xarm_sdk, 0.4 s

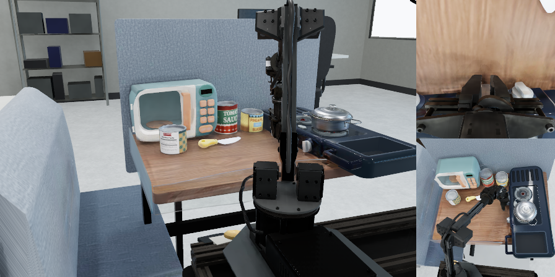R 375 -165 23, 14 -11 -98, 98 14 13, 13. Camera -432 226 290, 92 -23 -30, -24 -97 0
arm.set_servo_cartesian([374.9, -165.0, 22.5, 172.7, 7.6, 97.3])
arm.set_gripper_position(203)

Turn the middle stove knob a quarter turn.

arm.set_servo_cartesian([371.1, -165.9, 23.7, 155.0, 7.1, 94.5])
arm.set_gripper_position(0)
